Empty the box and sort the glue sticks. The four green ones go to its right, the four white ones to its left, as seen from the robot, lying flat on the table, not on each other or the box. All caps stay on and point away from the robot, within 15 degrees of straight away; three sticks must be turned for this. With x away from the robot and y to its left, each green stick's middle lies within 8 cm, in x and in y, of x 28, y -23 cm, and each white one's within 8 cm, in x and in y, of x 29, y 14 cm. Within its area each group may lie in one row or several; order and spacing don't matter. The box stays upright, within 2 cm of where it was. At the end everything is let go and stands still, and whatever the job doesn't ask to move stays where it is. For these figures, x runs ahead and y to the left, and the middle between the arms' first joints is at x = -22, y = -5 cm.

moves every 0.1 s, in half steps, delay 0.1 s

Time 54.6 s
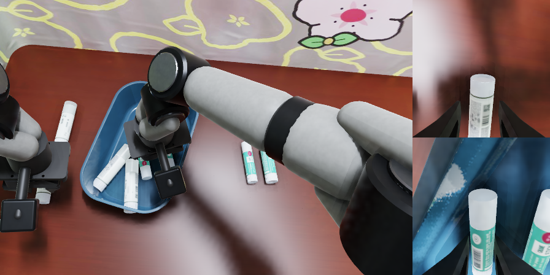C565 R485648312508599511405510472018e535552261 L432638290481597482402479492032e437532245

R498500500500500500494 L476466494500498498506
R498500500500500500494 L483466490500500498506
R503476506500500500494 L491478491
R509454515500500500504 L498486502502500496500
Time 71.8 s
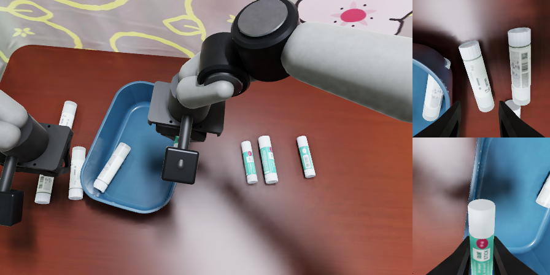C565 R497624306487599497402488515018e563534258 L444630296506600501401506516031e431525240

R576496505498530500500e558490477 L502496502501508506500
R572500501496528500500 L502496502501508506500
R574502503496530500500 L504496500501508506500
R576502501496532502500 L506496499501508506500
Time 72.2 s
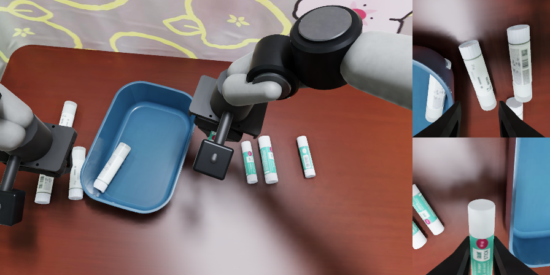C565 R510624308486599498407488534018e572532253 L445630296503600501402503520031e431524240

R572502499496528502500 L504496500501506508500
R574498505496528500500 L504496502501506508500
R572496503496530500500 L506496501501508506500
R568496501496528500500 L508496499501508506500
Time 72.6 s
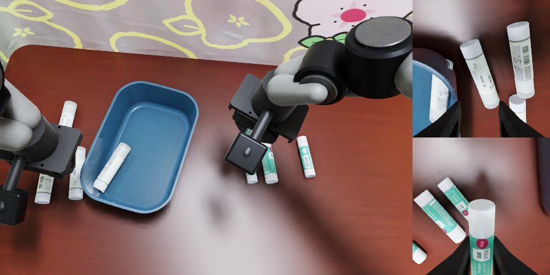C565 R526624308485599498416489554018e580530248 L447630296500600502403499525031e433523240

R572498501496532502500 L508496499499508508500
R574498503496534502500 L510494501499508508500
R560500500496528500500 L508494501501508506500
R552500499494530501500 L508494499501508508500
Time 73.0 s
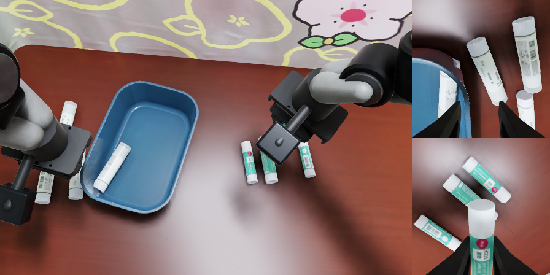C565 R538623309484599498429490570018e585528244 L449629296497600502404496529031e434522241

R548500499492538501500 L512494497499508508500
R534500497488570499500 L522494498499510508500
R517502494482596498500 L526492497499510508500
R499500490480600498500 L529492495499510508500
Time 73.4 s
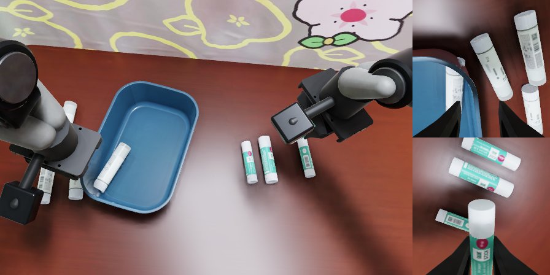C565 R545624309483599498468496595018e587527242 L453628296493600503406493534031e436521242

R494496497482600498500 L531492495499510508500
R490496497482600498500e492526517 L535494495499510510500
R488498497482600498500e492540523 L539494494499510510500
R489508487480596500500 L537500493497510508500
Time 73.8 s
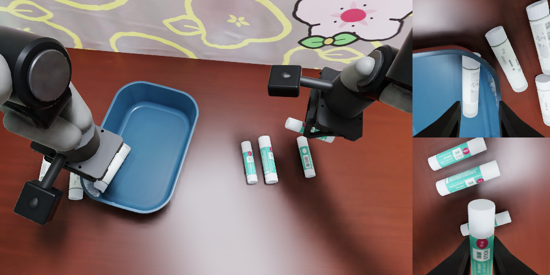C565 R545622311484599500541506591018e586531244 L460627295488599503409488540031e440520243

R494512483480586500500 L529508495497510508500
R501510490484562498500 L518510498499506506500
R503518488488534499500 L504508500
R499522490492516501500 L496510498
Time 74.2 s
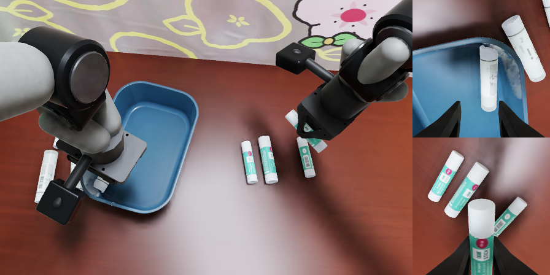C565 R544624310484599499577513562018e585539248 L465627295486599503412486545031e443521245

R499518492494512501500 L492510499
R500512496496512500500 L492508499
R500512496496510500500 L492508499
R499512494496508502500 L494508499
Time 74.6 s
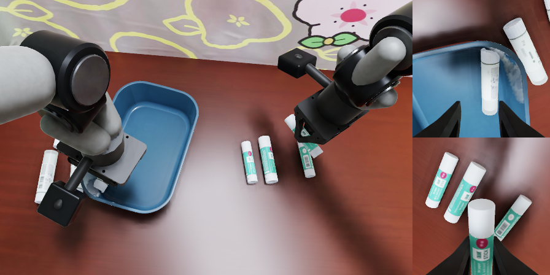C565 R544627310483599499582514556018e584542248 L464629294486599502412486545031e443521245

R499510494496508502500e494496503 L494508499
R498508496496508502500e494494503 L494508501
L494506501
R496498500 L494504501
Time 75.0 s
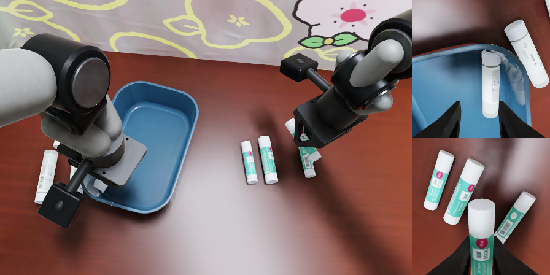C565 R544629309483599497584516552018e583542249 L464629294486599502412486545031e443522245

R496498500 L494502501
R498498500 L496502502
R498498502 L496502502
R498498500 L496502502
R496498500
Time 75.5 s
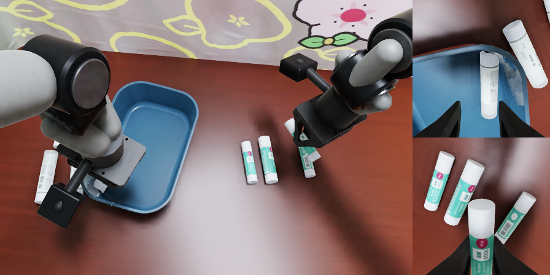C565 R544629309483598497584516551018e583542249 L464630294485599502412486545031e443522245

hold
hold
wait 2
R498516498498516500500 L496522504510502501500
R498534496494534499500 L489542505520504502500
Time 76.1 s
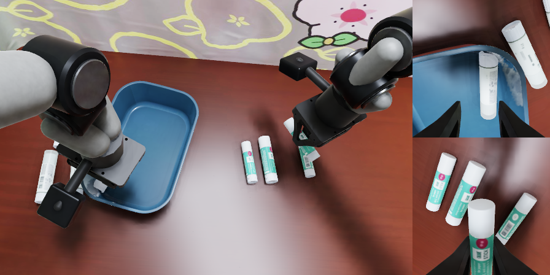C565 R544629309483598498586516548018e583543249 L463631296484598507412483544031e443523245

R492546495490540501500 L494552495522504502500
R486542501490540503500 L488548501522502504500
R492540503492538503500e466494517 L491538507524502502500
R506544499492538501500e462478518 L497534506524502502500
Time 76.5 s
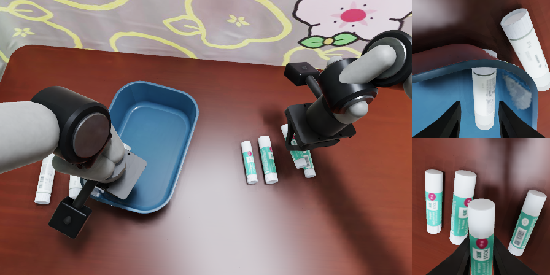C565 R542638309481598497596520520018e580547251 L462641298482595525414473543031e440526244

R510538499496522500500 L502528504512500501500
R502530504 L507524507
R492528503 L503518512
R494530501e471502513 L507514509
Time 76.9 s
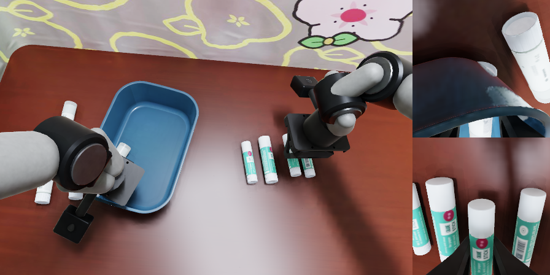C565 R543645308481598496598520510018e575546253 L460646299480593530414468540031e439529245

R500522502e471490511 L506510503
R499506506 L502506504
R491496509502500502514 L504502502498500498484
R496498504500500502511 L504500500498500498484
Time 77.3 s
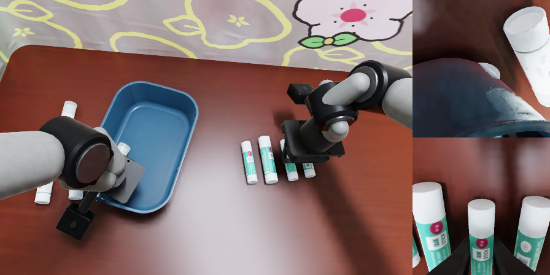C565 R544649308481598496598519510021e572546254 L460647300480593530414468541023e439531245

R500500502500500502507 L506498499498502498492
L506500499498502498494
L506500499498500498494
L506500499498500498494
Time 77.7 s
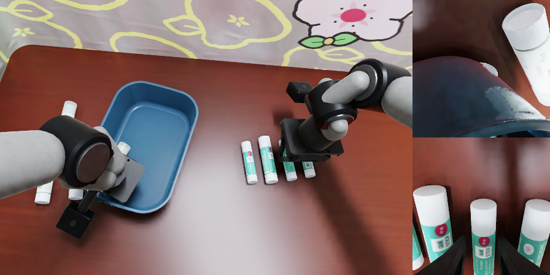C565 R543648308480598496598520510028e571546255 L460647300480593530414468541023e439531245

L504500498498500498504
hold
R512478503 L500476504
R520456504 L497450510
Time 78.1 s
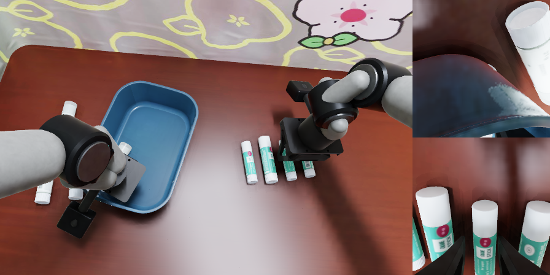C565 R543648309480598496597520510028e571544254 L461647300481594529414470542023e440530245

R518432506e507442495 L505434513
R508420501e505432492 L507428515
R492426501 L493432527501488488500
R484438496 L481434546502476476500
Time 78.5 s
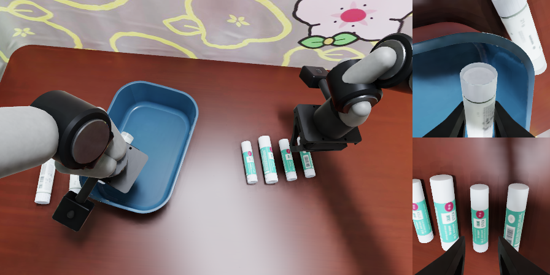C565 R545633311479598498597521510028e573536253 L464635302485595528413474541023e439524244

R491466491 L454456562502472476500
R501486488498500498500 L440480559500476480500
R505494490e490476497 L453496548498480482500
R501492492e486474499 L460518538496480482500
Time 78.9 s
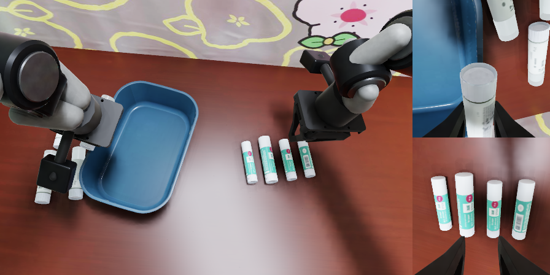C565 R545629308481598496598519510028e573530252 L453628316497596527403491522023e438526244

R493484505 L464528539496480482500
R487482507 L471530533496484484500
R494492501 L493522513495492489500
L504524504497492490500
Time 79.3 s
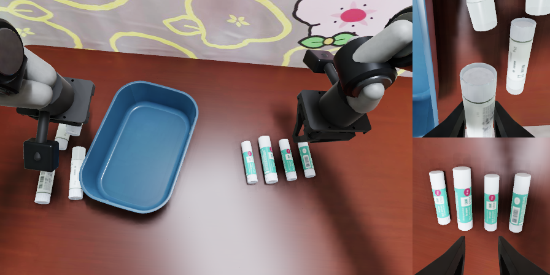C565 R544627309481598497598519510028e572528252 L447632322503597525401500511023e439533246

L508528503497490488500
L502530500497490490500
Re490488499 L500526498497492492500
Re490488501 L504518500497494492500
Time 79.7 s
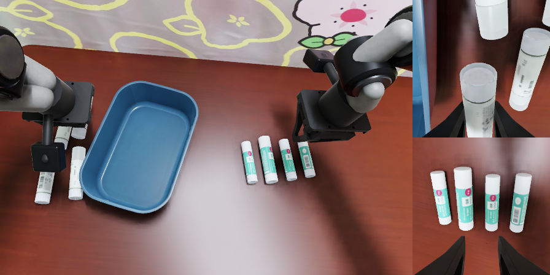C565 R544627308481598496598519510028e571528252 L448638322509597523400509504023e441538248

R498498504 L504514502499494494500
L502510500
L498506502497492492500
L493504505495488487500
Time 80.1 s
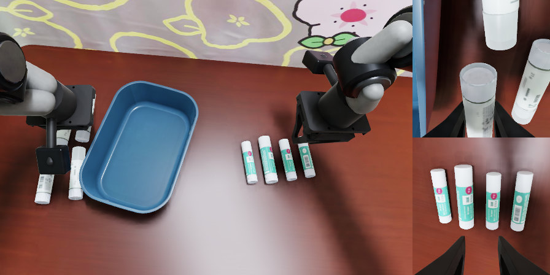C565 R544627309481598497598519510028e571527252 L449639322513597522401513500023e442541249

L490508503495486487500
L496510500495486487500
L500508500497492492500
hold
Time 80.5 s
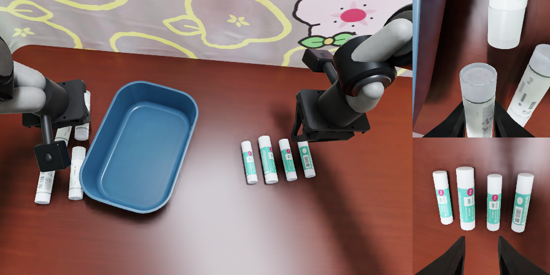C565 R544627309481598497598520510028e570527252 L447640323518596521403521491023e444543250

Le490500499
Le488500497
hold
L492502497
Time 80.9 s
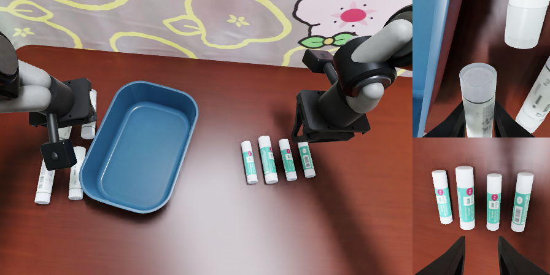C565 R544627309481598497598520510028e570527252 L450640323521596521403523492023e444544250

L494498499
L496498500
hold
L506498503
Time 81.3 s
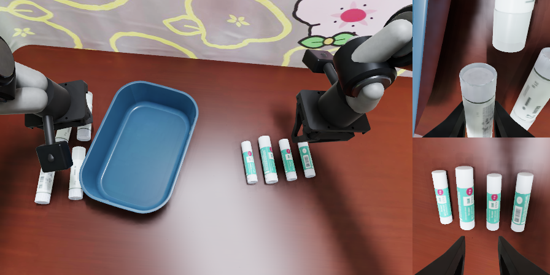C565 R544627309481598497598520510028e570527252 L448641323519596520403521492023e444544250

L504498502
hold
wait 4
L504516498
L506534497
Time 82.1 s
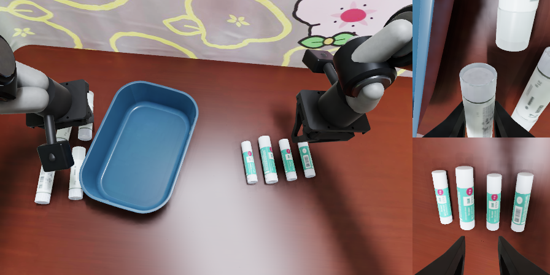C565 R544627309481598497598520510028e570527252 L449641323519596521403522491023e444545250

L499540494
L504534496
L504518502
L502510502e490514501
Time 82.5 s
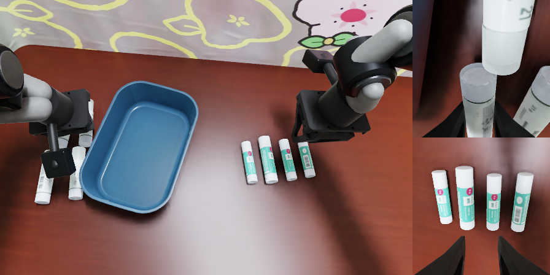C565 R544627309481598497598520510028e570527252 L447647323518596520402520491023e446548251

L502506500498500498514e484510498
L500506498498500500511
L491508493498500502507
L493508493
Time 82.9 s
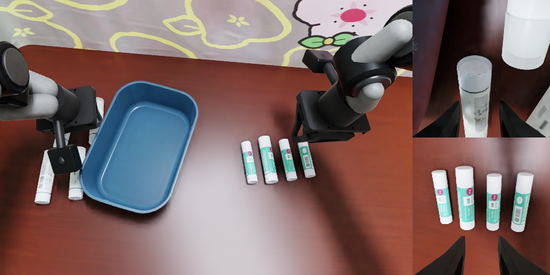C565 R544627309481598497598520510028e570527252 L450647324520596521403522492032e446550251

L494506495
L496504496
L496504496
L496502498
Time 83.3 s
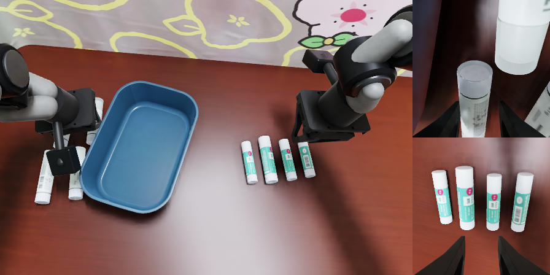C565 R544627309481598497598520510028e570527252 L449647324519596520403521492032e445550251

L486476501
L476450504
L475424508
L491408513e448440477
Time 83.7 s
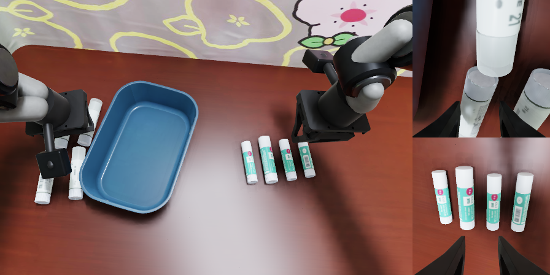C565 R544627309481598497598520510028e570527252 L446641322520596518403522491032e442546250

L509424507e454448478
L516440506
L508462505
L503472506
